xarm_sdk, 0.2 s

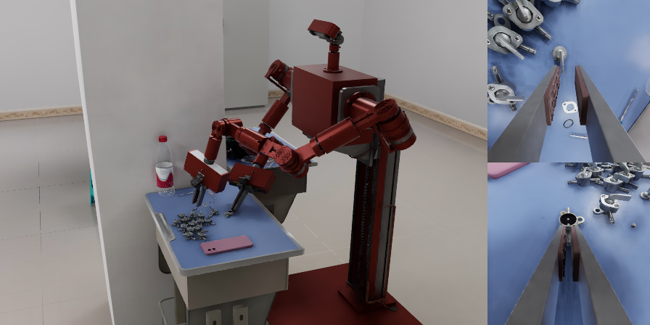R 370 16 18, 65 49 -58, 60 -80 0, 5. L 495 -33 39, 21 -24 -95, 48 -82 31, 15. Camera 943 1677 830, -32 -88 -34, -94 34 0
right.set_servo_cartesian([369.8, 16.3, 18.1, -179.6, -54.3, 36.3])
right.set_gripper_position(42)
left.set_servo_cartesian([495.2, -33.4, 39.1, 161.6, -3.1, 31.1])
left.set_gripper_position(133)

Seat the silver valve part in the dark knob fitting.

right.set_servo_cartesian([369.8, 16.3, 18.1, -179.6, -54.2, 36.3])
right.set_gripper_position(11)
left.set_servo_cartesian([495.8, -32.8, 29.5, 161.9, -2.9, 31.3])
left.set_gripper_position(113)
